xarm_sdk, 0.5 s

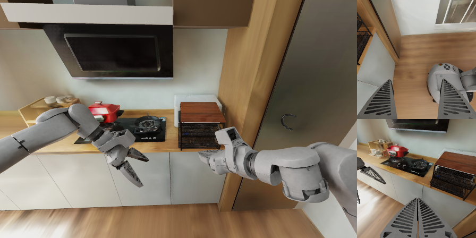R 486 -67 338, 72 41 -56, 50 -86 2, 0. L 486 175 235, 2 -58 -82, -100 -1 -2, 119. Base. Camera 58 27 747, 87 -1 -50, 0 -100 1
right.set_servo_cartesian([485.9, -66.5, 338.4, 178.4, -55.7, 31.5])
right.set_gripper_position(0)
left.set_servo_cartesian([486.3, 174.9, 235.5, -178.4, -35.3, -90.6])
left.set_gripper_position(842)
base.move(0.0, 0.0, 0.0)

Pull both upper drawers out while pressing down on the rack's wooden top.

right.set_servo_cartesian([486.0, -66.6, 338.4, 178.5, -55.8, 31.4])
left.set_servo_cartesian([486.3, 175.0, 235.5, -178.4, -35.2, -90.6])
base.move(24.2, -3.2, 0.0)
